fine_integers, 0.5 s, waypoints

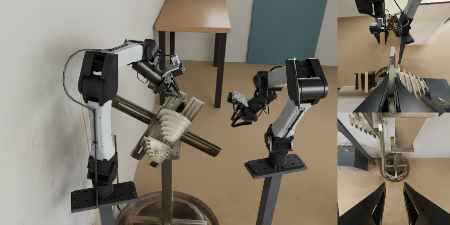R 214 -233 1033, 28 59 -76, 93 -36 7, 40. L 219 0 1184, -22 -73 -65, -94 33 -5, 9. Camera -839 306 1763, 83 -21 -51, -25 -97 0
21426,-23335,103305,-21756,-15328,-8656,3979,21851,8,118370,13474,-19531,6825,949

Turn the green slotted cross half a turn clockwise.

26066,-26612,109128,-22288,-16683,-9264,3950,20521,-4216,116165,14601,-20791,5481,472
